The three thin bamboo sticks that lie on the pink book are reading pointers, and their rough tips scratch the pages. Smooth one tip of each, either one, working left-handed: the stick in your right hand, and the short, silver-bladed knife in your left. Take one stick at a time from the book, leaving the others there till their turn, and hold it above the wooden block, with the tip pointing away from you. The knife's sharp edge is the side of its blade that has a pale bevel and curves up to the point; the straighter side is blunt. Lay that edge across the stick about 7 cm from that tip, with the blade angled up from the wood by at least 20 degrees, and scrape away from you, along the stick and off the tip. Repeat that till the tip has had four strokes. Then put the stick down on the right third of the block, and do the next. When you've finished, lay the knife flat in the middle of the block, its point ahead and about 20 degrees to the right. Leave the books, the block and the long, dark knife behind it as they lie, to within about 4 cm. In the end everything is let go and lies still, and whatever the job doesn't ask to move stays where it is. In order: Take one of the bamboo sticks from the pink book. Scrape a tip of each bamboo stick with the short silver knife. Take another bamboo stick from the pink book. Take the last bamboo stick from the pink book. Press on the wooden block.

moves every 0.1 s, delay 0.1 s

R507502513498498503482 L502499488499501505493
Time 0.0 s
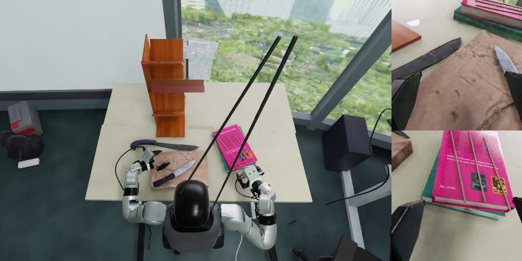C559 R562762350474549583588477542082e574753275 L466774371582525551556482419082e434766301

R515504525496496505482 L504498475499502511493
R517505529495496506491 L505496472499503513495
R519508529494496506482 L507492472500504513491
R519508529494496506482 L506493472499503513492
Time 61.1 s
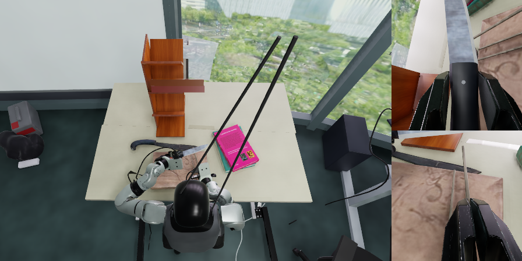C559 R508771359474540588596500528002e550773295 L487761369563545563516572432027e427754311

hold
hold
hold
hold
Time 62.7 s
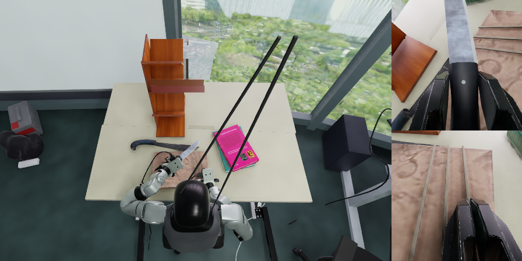C559 R514784359480538590598501521002e557770284 L484768365547548574557548433027e432761310

L505512484488488487490
L503511486489487488490
L502511487489487489490
L499512487489486490490e521519494
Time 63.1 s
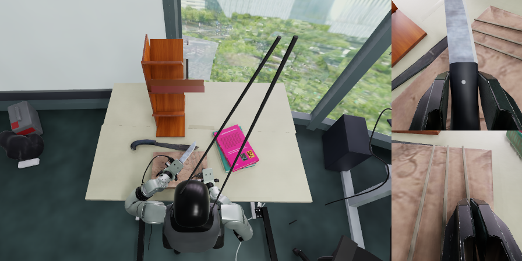C559 R514784359480538590598501521002e557770284 L485772361542552575574529439027e436765310

L498513487489486491490e512512492
L499515487488486490490
L503514487488487487490
L503515487487487487490
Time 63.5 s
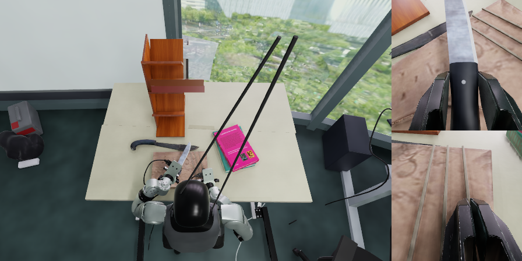C559 R514784359480538590598500521002e557770284 L483775358533556576586515452027e441770308

L503517489489489489490e499503486
L505517491491492491490e498502486
L504514494494495495490
L505511496497498496490
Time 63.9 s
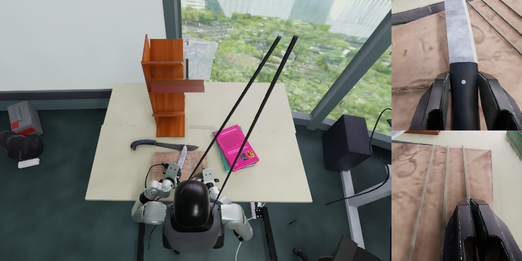C559 R514784359480538590598500521002e557770284 L482779355529561574593501463027e442771303

L504511497
L504511497
L505510498
L505510497
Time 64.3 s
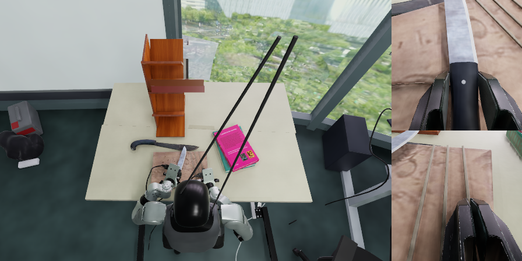C559 R514784359480538590598500521002e557770284 L482783355528562574594499465027e442772300

Re504499503 L504510497
Re504499503 L504507497
L504505497e496498498
R498499501 L504503497
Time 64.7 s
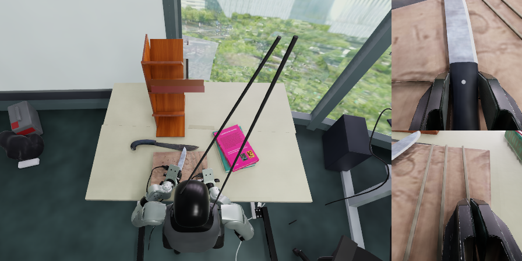C559 R514784359481537591598499521002e558770284 L483785355528561574594499465027e442772298

L504503497
L505502497
L505502497
L504502497
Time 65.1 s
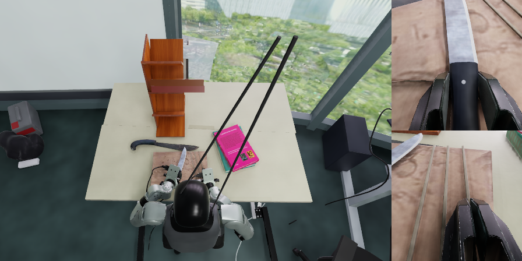C559 R514784359480537591598500522002e558770285 L483785355528562574594499465027e441772298

L503501498
L502501498
L501501498
hold
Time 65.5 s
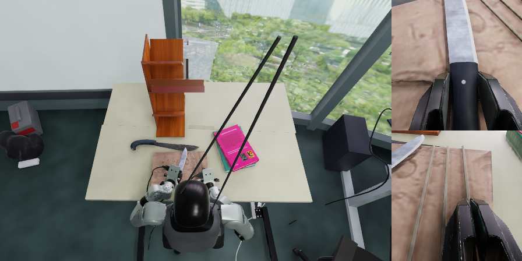C559 R514784359480537591598500522002e558770285 L483785354529562573593498465027e441772298

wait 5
R500500500500500500514 L500501500500500500519
R500500500500500500511 L500501500500500500519
R500500500500500500507 L500501500500500500516
L497501501
L497501501
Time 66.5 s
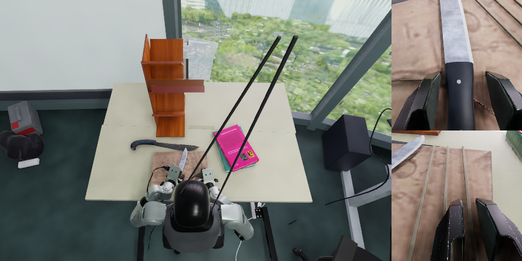C559 R514784359480537591598500521013e558770285 L484785354531561572593496463044e441772298

L497501501
L497501501
R500484499 L498490501502500501511
R500468499 L498479500504500500511
R502456499500500500505 L500469499506503497506
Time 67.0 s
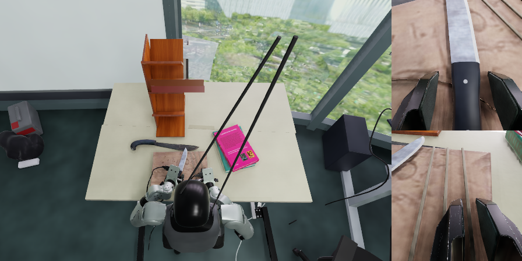C559 R514781359480537591598500521013e557770286 L483784354528562574594499465051e441772298

R504455498500499500505 L501464499508506495500
R515472497499499499509 L490473499507510496500
R523488497499499499507 L483482500505513496500
R526496499 L479489501504513497500
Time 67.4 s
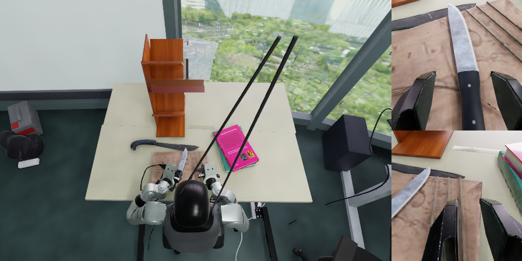C559 R517768359480538591598500521021e556771292 L480776354536557574591498458054e437769299

R515493500 L486487505505508498500
R511491500502500502506 L489488505505506499500
R511493500502500501506 L491490503504506498500e487485488
R511494499 L488493503504505499500e486482485
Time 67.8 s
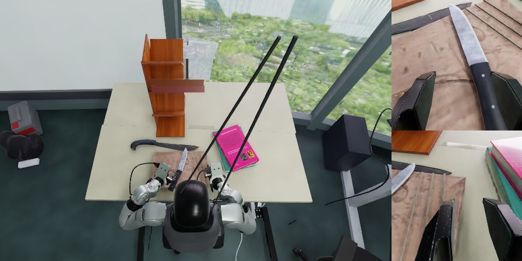C559 R523768359481539590598499521027e562768290 L475775353544556570586497448054e431764293

R509494500 L491491504504505498500
R509494500e513490495 L493489506505505498500
R508494500e514489496 L492491505504505498500
R508496500 L492492504504504499500
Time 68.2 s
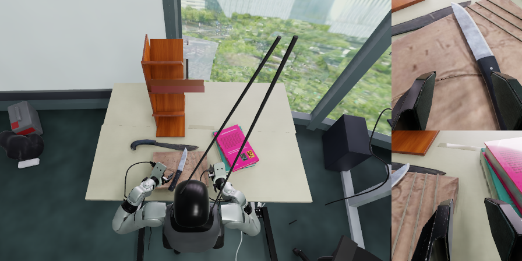C559 R526768359481538590598499521029e566766288 L471775353549555568582496443054e427759289

R509497501 L492492504504504499500
R508499501 L495492504504503500500
R506499502 L498493504503501500500e496493499
R504500501 L500493503e497495500
